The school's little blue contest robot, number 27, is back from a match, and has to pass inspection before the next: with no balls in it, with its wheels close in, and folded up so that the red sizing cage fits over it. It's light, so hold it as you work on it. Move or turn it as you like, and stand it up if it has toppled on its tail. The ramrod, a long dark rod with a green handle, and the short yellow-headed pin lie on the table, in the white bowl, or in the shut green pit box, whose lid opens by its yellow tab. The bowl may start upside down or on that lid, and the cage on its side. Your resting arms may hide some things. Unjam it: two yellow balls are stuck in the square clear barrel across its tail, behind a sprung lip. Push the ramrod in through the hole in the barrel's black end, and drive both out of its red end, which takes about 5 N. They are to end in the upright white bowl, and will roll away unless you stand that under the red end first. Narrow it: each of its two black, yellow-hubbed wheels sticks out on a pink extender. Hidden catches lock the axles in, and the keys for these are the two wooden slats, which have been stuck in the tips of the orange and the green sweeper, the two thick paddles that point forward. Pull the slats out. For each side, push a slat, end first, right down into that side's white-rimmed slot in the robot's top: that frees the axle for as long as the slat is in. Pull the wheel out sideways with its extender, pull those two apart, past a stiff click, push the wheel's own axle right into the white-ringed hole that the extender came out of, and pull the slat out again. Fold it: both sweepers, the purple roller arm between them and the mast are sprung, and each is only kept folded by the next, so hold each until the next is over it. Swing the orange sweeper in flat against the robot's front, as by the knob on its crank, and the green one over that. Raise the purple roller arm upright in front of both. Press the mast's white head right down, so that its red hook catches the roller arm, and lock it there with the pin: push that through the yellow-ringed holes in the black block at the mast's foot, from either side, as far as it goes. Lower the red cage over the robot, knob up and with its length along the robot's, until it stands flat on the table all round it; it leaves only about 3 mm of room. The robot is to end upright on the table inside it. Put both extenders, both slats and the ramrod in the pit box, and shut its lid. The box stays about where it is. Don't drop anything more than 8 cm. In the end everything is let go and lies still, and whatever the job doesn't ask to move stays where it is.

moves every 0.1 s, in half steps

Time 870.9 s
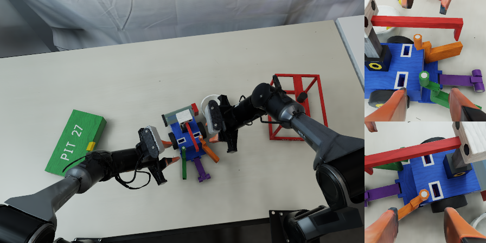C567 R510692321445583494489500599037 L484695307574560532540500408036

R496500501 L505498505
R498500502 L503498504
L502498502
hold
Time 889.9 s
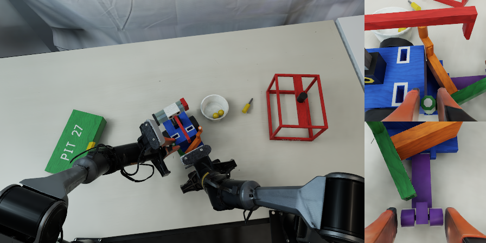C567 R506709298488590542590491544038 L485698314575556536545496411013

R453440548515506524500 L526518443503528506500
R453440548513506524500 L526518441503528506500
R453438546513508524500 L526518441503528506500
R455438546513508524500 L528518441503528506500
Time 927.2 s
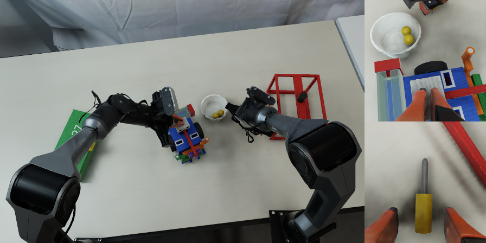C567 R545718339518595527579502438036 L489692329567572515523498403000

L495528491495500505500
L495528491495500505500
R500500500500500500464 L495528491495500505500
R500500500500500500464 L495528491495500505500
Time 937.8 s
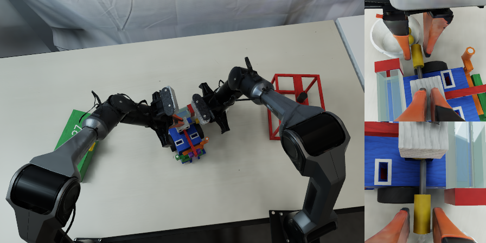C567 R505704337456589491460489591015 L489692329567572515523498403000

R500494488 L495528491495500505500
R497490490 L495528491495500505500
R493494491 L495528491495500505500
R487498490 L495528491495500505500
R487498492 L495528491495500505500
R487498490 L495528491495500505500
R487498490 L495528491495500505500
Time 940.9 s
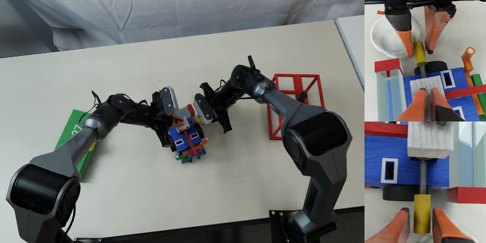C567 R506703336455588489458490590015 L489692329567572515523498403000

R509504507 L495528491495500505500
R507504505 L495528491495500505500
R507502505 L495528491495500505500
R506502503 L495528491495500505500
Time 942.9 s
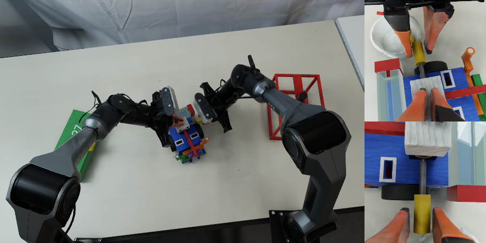C567 R506703336455588488458491590015 L489692329567572515523498403000

L495528491495500505500
L495528491495500505500
L495528491495500505500
L495528491495500505500
R498500502 L495528491495500505500
R494500499 L495528491495500505500
R492500499 L495528491495500505500
R492500499 L495528491495500505500
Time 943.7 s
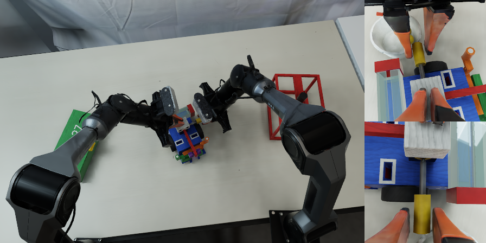C567 R505703336455588488459491591015 L489692329567572515523498403000

R492500499 L495528491495500505500
R488502496 L495528491495500505500
R486502496 L495528491495500505500
R488502496 L495528491495500505500
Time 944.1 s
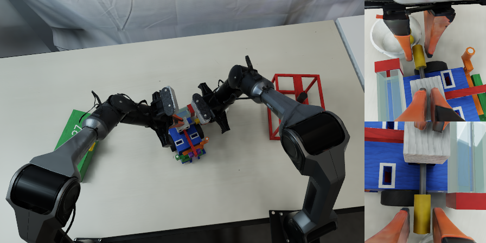C567 R504703336455588488458491590015 L489692329567572515523498403000

R490502497 L495528491495500505500
R490502497 L495528491495500505500
R490502497 L495528491495500505500
R490502497 L495528491495500505500
R493502495 L495528491495500505500
R493502495 L495528491495500505500
R493502495 L495528491495500505500
R493502495 L495528491495500505500
R493502495 L495528491495500505500
R501502494 L495528491495500505500
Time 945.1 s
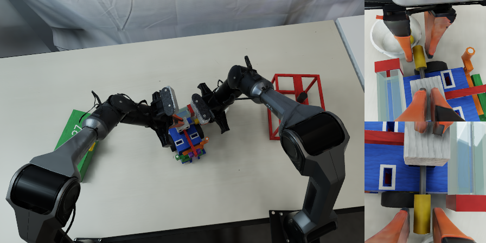C567 R504703336455589488458491590015 L489692329567572515523498403000

R507504493 L495528491495500505500
R508500497 L495528491495500505500
R508496499 L495528491495500505500
R505496505 L495528491495500505500
R503496508 L495528491495500505500
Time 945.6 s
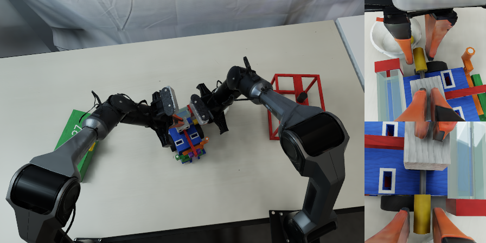C567 R503703336455588489458490590015 L489692329567572515523498403000

R503500510 L495528491495500505500
R503504510 L495528491495500505500
R503508508 L495528491495500505500
R505512507 L495528491495500505500
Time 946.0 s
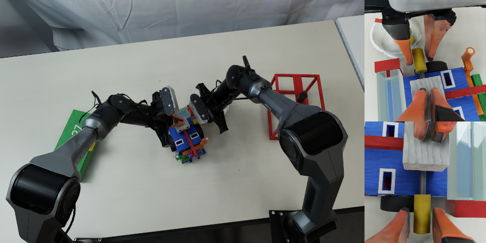C567 R503703336455588487457491590015 L489692329567572515523498403000

R508510501 L495528491495500505500
R509510495 L495528491495502505500
R511506493 L495528491495502505500
R511502493 L495528491495500505500
R510498497 L495528491495500505500
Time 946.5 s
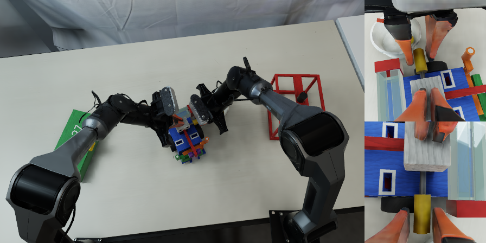C567 R503703335454588488459491591015 L489692329567572515523498403000

R510494501 L495528491495500505500
R504500501 L495528491495500505500
R500502502 L495528491495502505500
R498502502 L495528491495500505500
R502502502 L495528491495500505500
R503502504 L495528491495502507500
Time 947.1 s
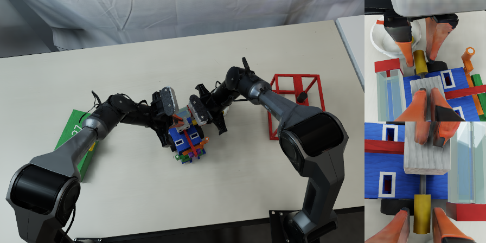C567 R502703335455588488458491590015 L489692329567572515523498403000

R505502505 L495528491495500505500
R505502505 L495528491495500505500
R505502505 L495528491497502506500
R505502505 L495528491495500505500
R506502503 L495528491495500507500
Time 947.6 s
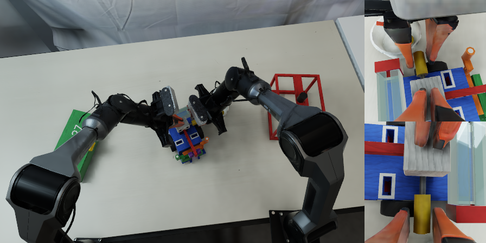C567 R502703335455588488458491590015 L489692329568572515523498403000

R506502503 L495528491495500505500
R506502503 L495528491495500505500
R504502503 L495528491495502507500
R504502503 L495528491495500505500
R504502503 L495528491495500505500
L495528491497502508500
L495528491495500507500
L495528491495500505500
R491500495 L495528491495500505500
R481500489 L495528491495502507500
R476500487 L495528491495500507500
R472500486 L495528491495500505500
R474500486 L495528491495500505500
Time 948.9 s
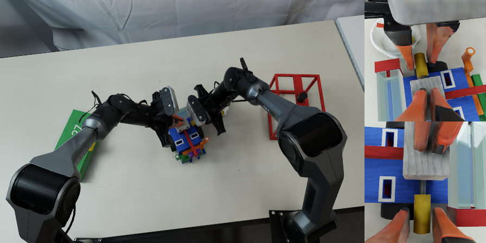C567 R501703334455588488459491591015 L489692329568572515523498403000

R474500486 L495528491497502508500
R474500486 L495528491495502505500
R476500487498498502490 L495528491495500505500
R476500485 L495528491495500507500
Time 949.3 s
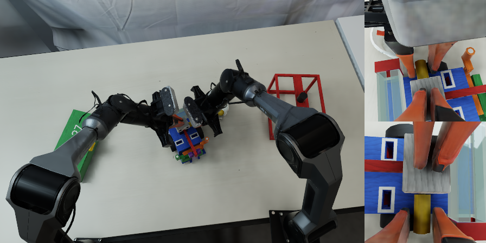C567 R499703333455588488458491590015 L489692329568572515523498403000

R478498485 L495528491495500507500
R482498487 L495528491495500505500
R483500488 L495528491495502505500
R485500490 L495528491497502508500
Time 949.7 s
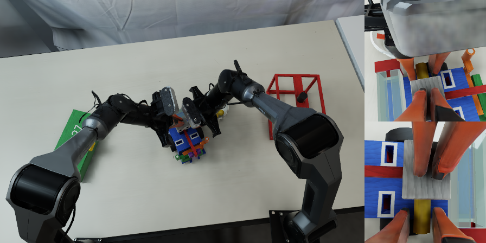C567 R498703333455588488458491590015 L489692329568572515523498403000

R487498490 L495528491495500505500
R487498488 L495528491495500505500
R487500490 L495528491495502507500
R489500490 L495528491495502505500
R491500493 L495528491495500505500
R491500493 L495528491497502508500
R493500493 L495528491495502507500
R497500496 L495528491495500505500
R498500498500500500490 L495526491497502506500
R498500498500500500514 L495528491497502508500
R498500498500500500511 L495528491495500505500
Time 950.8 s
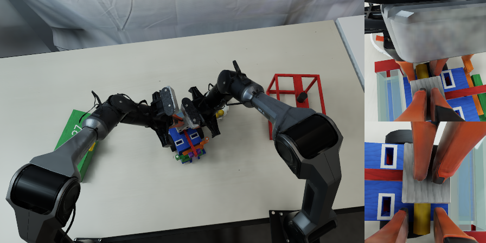C567 R497703333455589488458491590021 L489692329568572515523498403000

R498500498500500500508 L495528491495500505500
R504498503 L495528489495502507500
R506496503 L495528491495502507500
R506496503 L495528491495500505500
R515478506 L495516491497500506500
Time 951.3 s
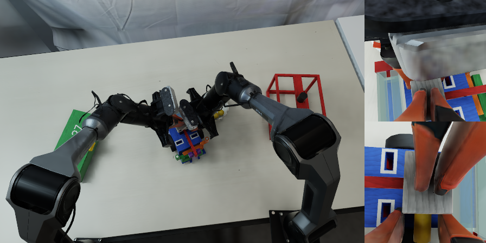C567 R496704332455589488458491590025 L489692329568572515523498403000

R525458507 L493504489497502508500
R531446508500500500525 L478486487495500507500
R531442506500498500525 L464466483497502506500
R557446514500514498512 L437458475497488506500
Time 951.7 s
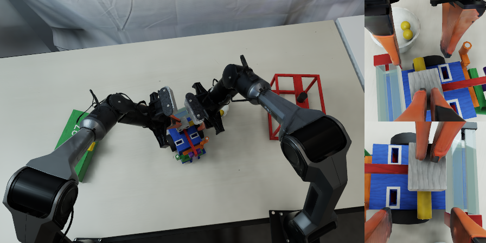C567 R501697333454588488460492591049 L486691327565575514524497403000

R580452523500530498500 L413454472496472503500
R614454525498548500500 L393458467496450503500
R637456518494558499500 L381462468496436503500
R648458508490564501500 L373466469497426506500
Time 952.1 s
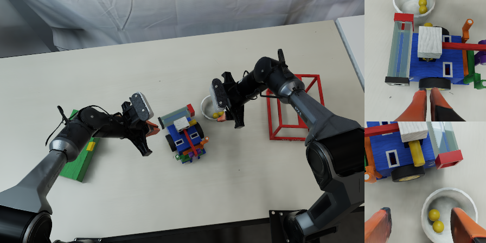C567 R519689338452588500487493599049 L469686320557577527549493413000

R650456498489568505500 L369466470497424506500
R645462485487568506500 L367466470497422506500
R638464478487568508500 L367466468497422506500
R630468479488568511500 L367468468497422506500
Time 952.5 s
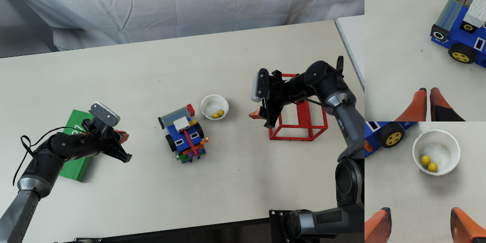C567 R544682337453587515529499596049 L448681314538581545581493442000

R625470483490570511500 L365468466499422508500
R626474495495570509500 L365468466499424508500
R628476505499570508500 L364466463499424508500
R623480517504564503500 L376468463497430506500
